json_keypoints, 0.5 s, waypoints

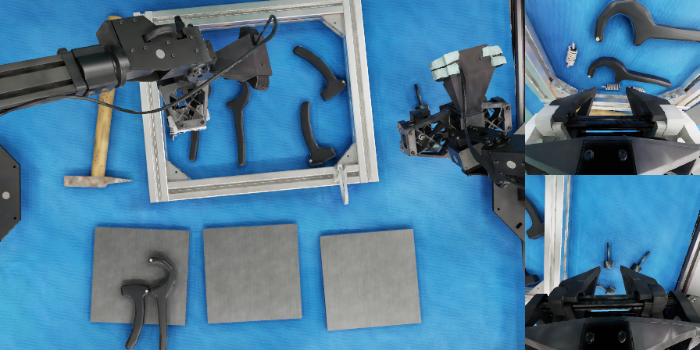R 114 -275 36, 39 9 -92, 23 -97 0, 38. L 154 125 28, -5 24 -97, -98 -20 0, 55. Camera 1 -3 836, 2 -1 -100, -2 -100 1
{"right": {"points": [67.4, -285.9, 145.9, 107.2, -246.2, 36.0, 120.9, -303.0, 35.9]}, "left": {"points": [160.0, 96.4, 144.9, 117.8, 117.5, 28.4, 190.8, 132.2, 28.4]}}

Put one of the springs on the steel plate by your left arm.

{"right": {"points": [67.5, -285.9, 145.9, 107.2, -246.0, 36.0, 120.9, -303.2, 35.9]}, "left": {"points": [159.3, 99.2, 130.7, 116.2, 121.9, 14.8, 189.9, 136.8, 14.6]}}
